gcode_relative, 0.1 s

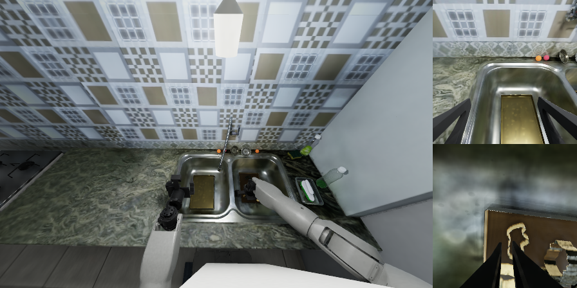R 478 -174 -130, -1 1 -100, 99 10 -1, 14. L 454 237 193, 94 -1 -35, -1 -100 0, 89. Base. Camera 156 59 805, 67 0 -74, 1 -100 0

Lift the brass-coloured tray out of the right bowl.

T1 G91 G1 X-1.3 Y-2.7 Z14.2 A-0.2 B0.2 C-0.1 S15.7
